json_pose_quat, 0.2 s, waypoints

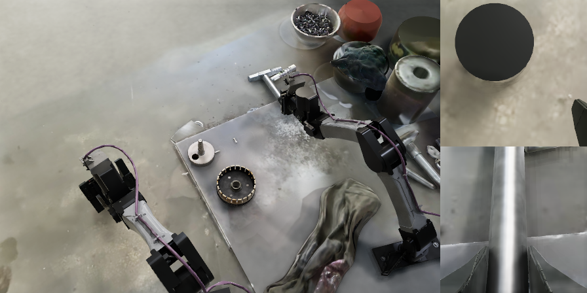R 636 -138 44, 94 12 -31, 13 -99 2, 25. L 375 511 134, 71 35 -61, 44 -90 -1, 86. Camera -193 311 1219, 50 -13 -86, -24 -97 0
{"right": {"position": [0.636, -0.138, 0.044], "rotation": [0.030, -0.809, -0.057, -0.585], "gripper": 0.025}, "left": {"position": [0.375, 0.511, 0.134], "rotation": [0.103, -0.875, -0.203, -0.428], "gripper": 0.086}}

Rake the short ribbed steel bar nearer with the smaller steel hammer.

{"right": {"position": [0.622, -0.143, 0.051], "rotation": [0.062, -0.812, -0.089, -0.573], "gripper": 0.000}, "left": {"position": [0.375, 0.510, 0.134], "rotation": [0.103, -0.875, -0.203, -0.427], "gripper": 0.087}}
